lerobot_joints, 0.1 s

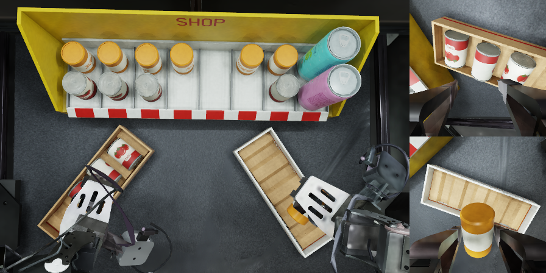R joints -8 -16 35 -5 69 122, 57 -202 152, 7 4 -100, -60 -79 -8, 41. L joints -2 -3 33 25 68 10, 81 184 116, 39 10 -92, -85 44 -31, 47. Camera 149 -2 708, 5 -3 -100, 0 -100 3
{"right_j1.pos": -7.6, "right_j2.pos": -16.1, "right_j3.pos": 34.7, "right_j4.pos": -5.1, "right_j5.pos": 68.8, "right_j6.pos": 121.9, "right_grip.pos": 77, "left_j1.pos": -1.5, "left_j2.pos": -2.6, "left_j3.pos": 32.6, "left_j4.pos": 24.8, "left_j5.pos": 68.0, "left_j6.pos": 10.2, "left_grip.pos": 88}

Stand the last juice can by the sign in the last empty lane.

{"right_j1.pos": -4.5, "right_j2.pos": -4.5, "right_j3.pos": 21.4, "right_j4.pos": -24.0, "right_j5.pos": 74.1, "right_j6.pos": 116.8, "right_grip.pos": 53, "left_j1.pos": 2.9, "left_j2.pos": -6.4, "left_j3.pos": 37.5, "left_j4.pos": 12.3, "left_j5.pos": 69.6, "left_j6.pos": 31.5, "left_grip.pos": 86}
